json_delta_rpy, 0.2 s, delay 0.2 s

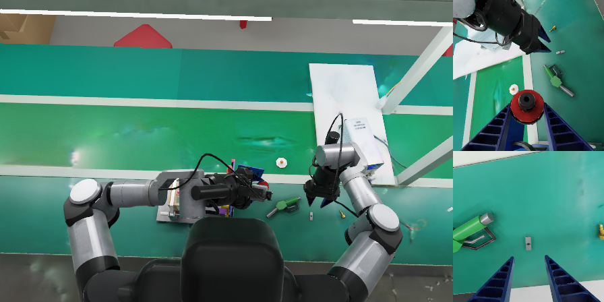R 346 -354 61, -25 3 -97, -12 -99 0, 40. L 340 -124 270, 26 -73 -63, -90 6 -44, 41. Camera 30 -11 1227, 41 0 -91, 3 -100 1

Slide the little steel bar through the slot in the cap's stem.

{"right": {"position": {"x": -1.3, "y": 0.8, "z": -4.9}, "grip": 0.20}, "left": {"grip": 0.00}}
